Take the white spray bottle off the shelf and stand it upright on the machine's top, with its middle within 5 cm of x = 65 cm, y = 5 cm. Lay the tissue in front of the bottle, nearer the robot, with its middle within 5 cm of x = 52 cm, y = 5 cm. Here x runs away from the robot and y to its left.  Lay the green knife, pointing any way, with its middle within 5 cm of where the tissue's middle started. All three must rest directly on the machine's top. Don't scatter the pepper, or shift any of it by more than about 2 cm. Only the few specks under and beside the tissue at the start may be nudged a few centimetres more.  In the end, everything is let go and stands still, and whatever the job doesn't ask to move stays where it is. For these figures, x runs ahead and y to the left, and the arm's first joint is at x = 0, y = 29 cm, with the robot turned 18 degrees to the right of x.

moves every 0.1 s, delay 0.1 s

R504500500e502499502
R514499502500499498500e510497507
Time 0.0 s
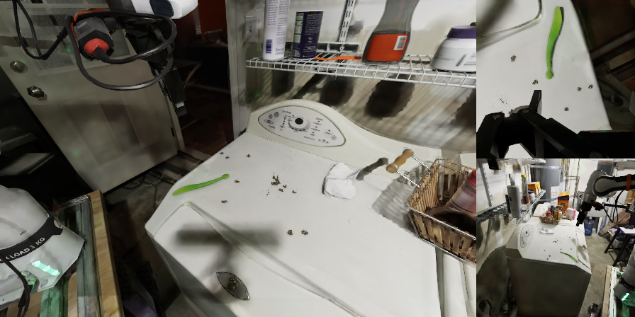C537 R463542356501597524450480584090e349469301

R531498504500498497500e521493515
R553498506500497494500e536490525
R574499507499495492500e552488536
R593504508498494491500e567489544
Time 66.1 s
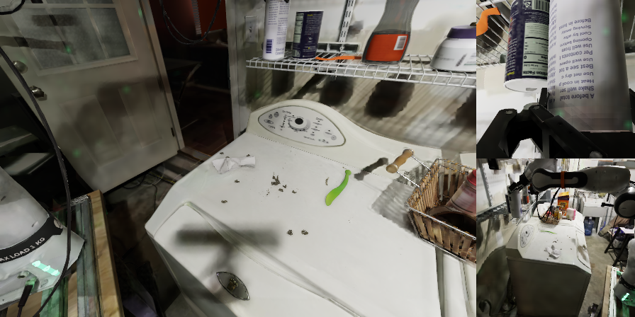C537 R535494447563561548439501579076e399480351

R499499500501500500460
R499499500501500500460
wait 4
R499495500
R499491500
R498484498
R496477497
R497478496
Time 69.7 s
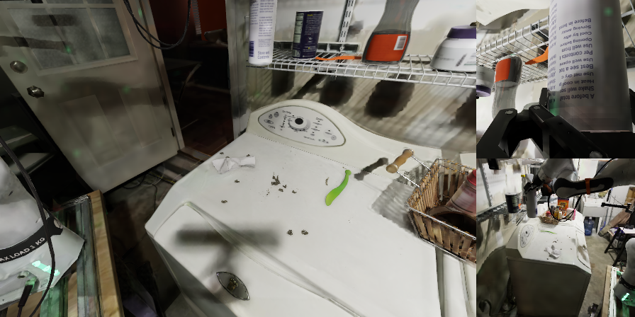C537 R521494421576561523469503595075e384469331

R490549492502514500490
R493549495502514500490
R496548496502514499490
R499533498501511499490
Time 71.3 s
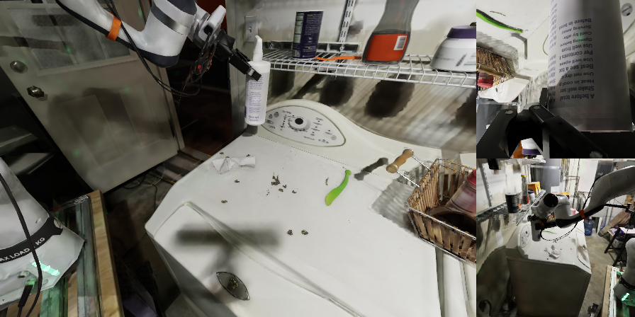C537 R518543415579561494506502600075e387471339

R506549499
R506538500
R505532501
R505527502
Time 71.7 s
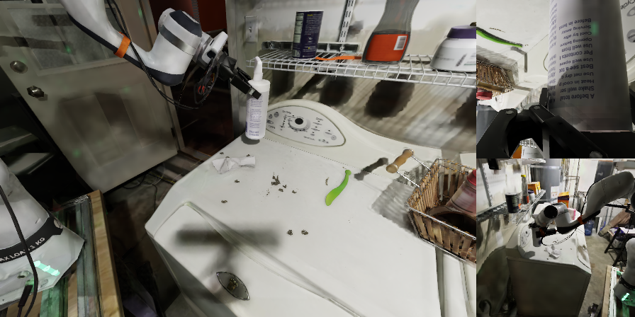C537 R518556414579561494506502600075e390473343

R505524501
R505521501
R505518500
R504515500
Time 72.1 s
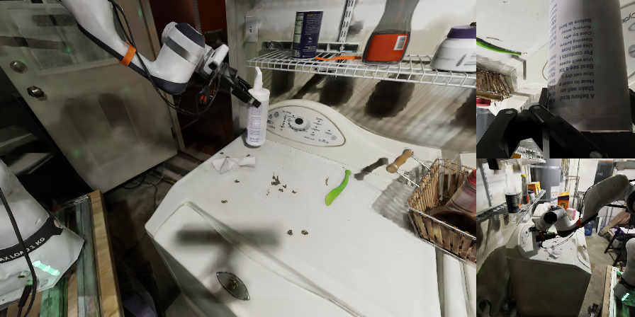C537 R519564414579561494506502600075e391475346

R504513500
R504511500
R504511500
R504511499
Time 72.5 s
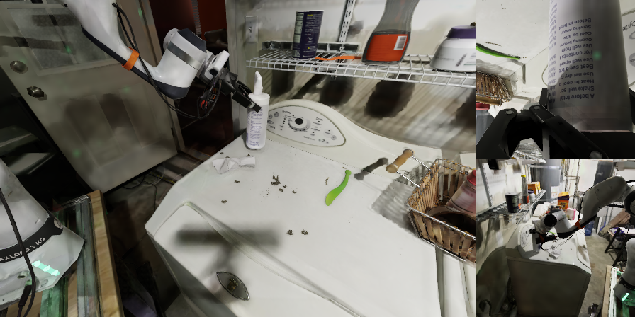C537 R519567415579561494506502600075e392476348

R504511499
R504508499
R503505499
R503503499
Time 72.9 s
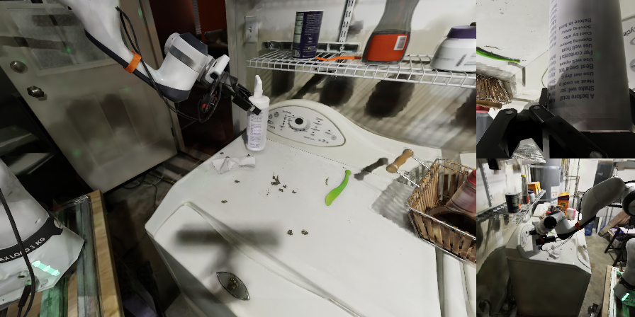C537 R519570415579561494506502600075e393477349

R503502500
R503501499
R503501499
R503502499
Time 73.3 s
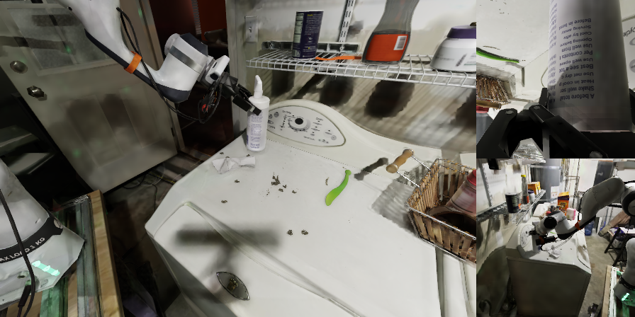C537 R519570415579561495506501600075e393477349

R502502499
hold
hold
hold
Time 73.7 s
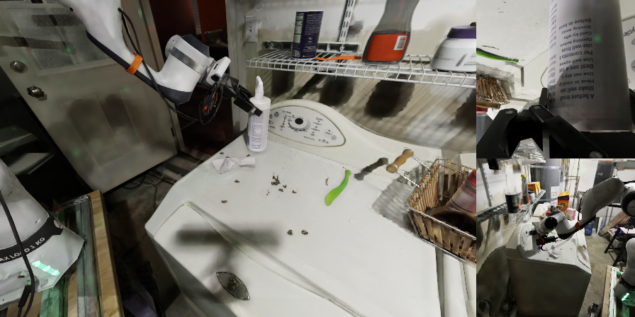C537 R520570414580560495505501600075e393477349

hold
R499500501
R499501501
R499502501
R499503501
R499504501
R499505501
R499506501
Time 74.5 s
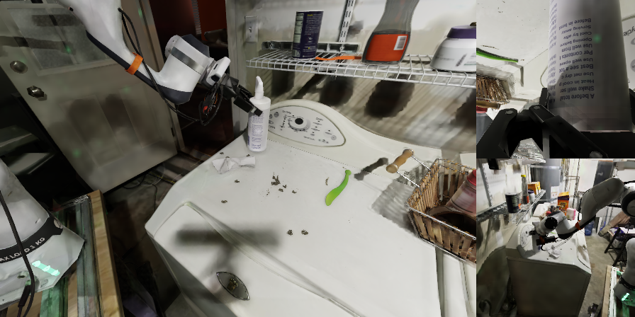C537 R520570414580560496505501600075e393477349

R499507501
R499508501
R499509501
R499510501
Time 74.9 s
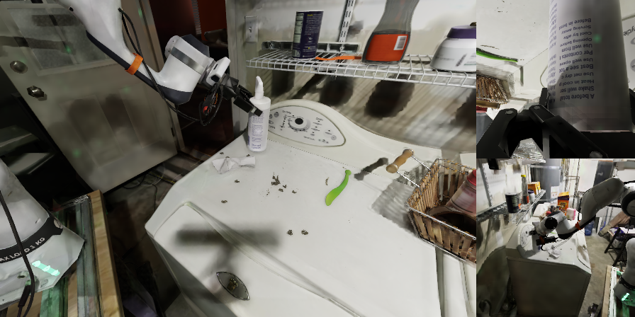C537 R520570414580560496505501600075e393477349

R499511500
R499511500
R499511500
R499511500
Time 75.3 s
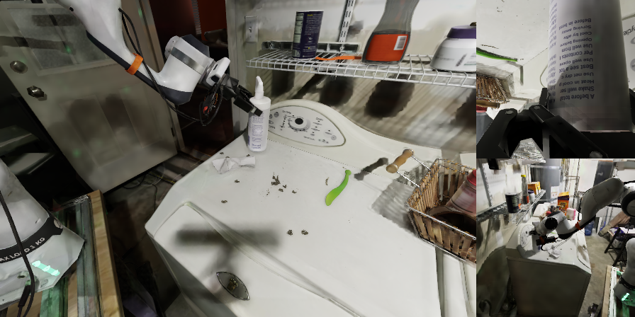C537 R520570414580560496505500600075e393477349

R499511500
R499511500
R499511500
R500500500500500500490
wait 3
R500500500500500500514
R500500500500500500514
R500500500500500500514
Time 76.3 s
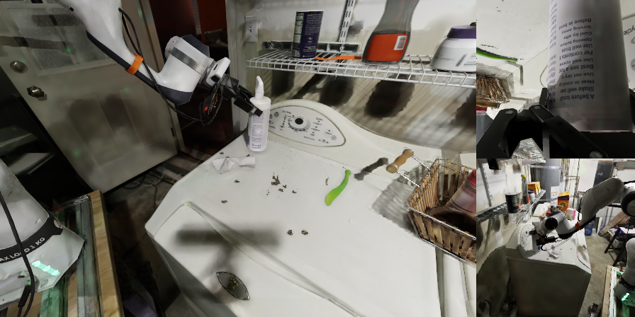C537 R520570414580560496505500600075e393477349

R500500500500500500508
hold
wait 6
R486493501
R473487501
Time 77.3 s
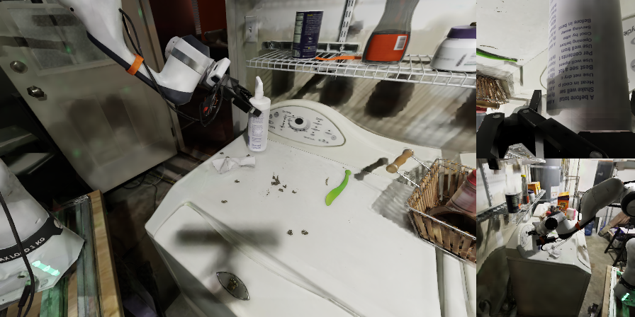C537 R520571414580560496505500600090e393477349

R458477501
R446470496
R436457494
R430448491
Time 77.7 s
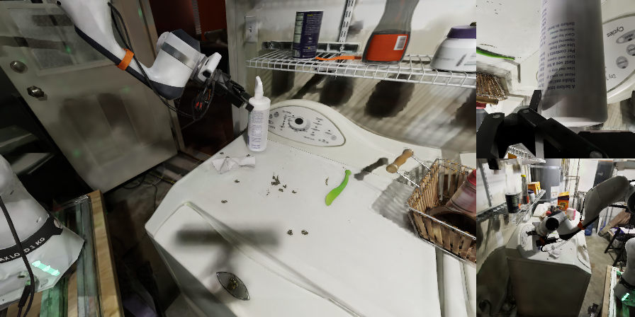C537 R512565418581559497504500600090e389474346

R445460488
R462476485498501503500
R478493483497501503500
R487501484497501503500
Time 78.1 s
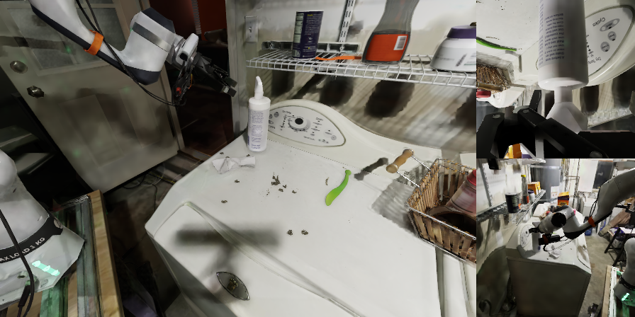C537 R499553419582557498504497600090e382469335

R490503488497501503500
R491502490497500503500
R492499492497500502500
R494498494
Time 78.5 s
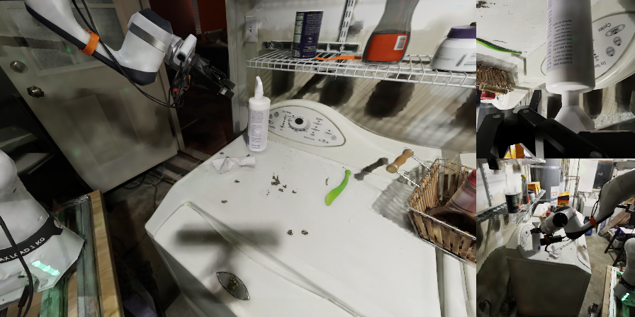C537 R497555417581559496505499600090e382469333

R497498496
R499499498
hold
R502501500
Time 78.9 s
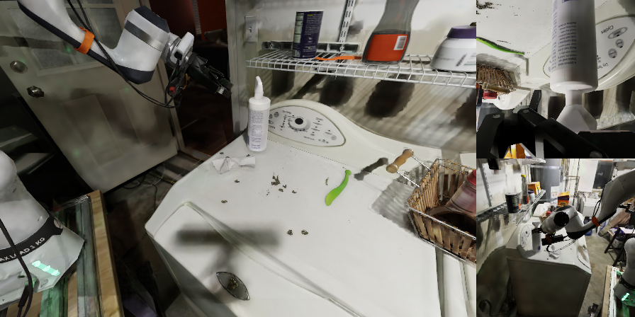C537 R496554415580559496505501600090e381468331

R502501501
R502501501
R501501502
R501501502
R501501502
R502501502
R502501501
R502501501
R502501502
R501501502
R501501502
R501500502
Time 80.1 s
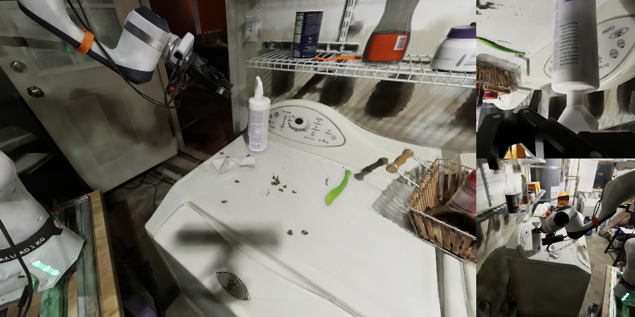C537 R496554415580559496505501600090e381468331

R501500502
R501499502
R501499502
R501499502
R501499502
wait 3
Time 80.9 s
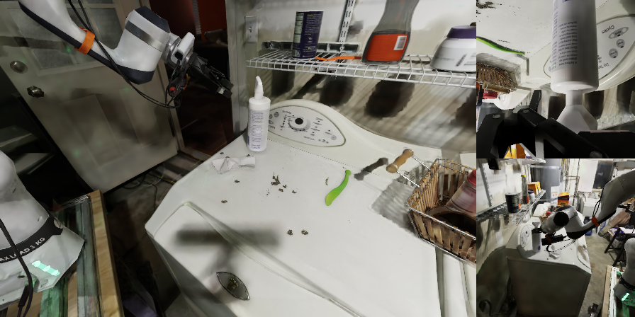C537 R496554415580559496505501600090e381468331

hold
hold
hold
hold
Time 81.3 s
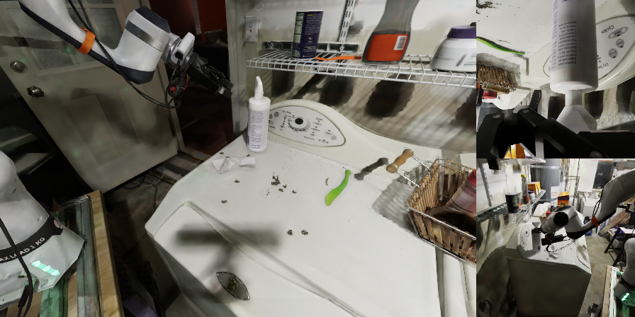C537 R496554416580559496505501600090e381468332

hold
hold
hold
hold
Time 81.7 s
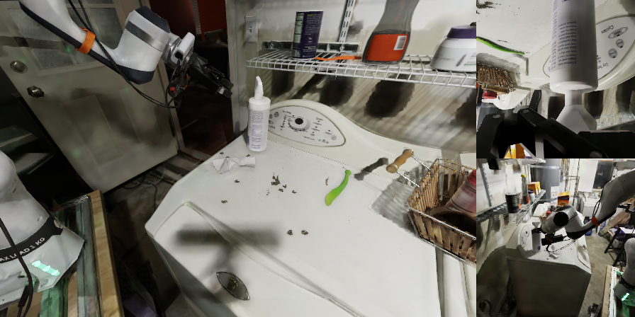C537 R496554416580559496505501600090e381468332

done
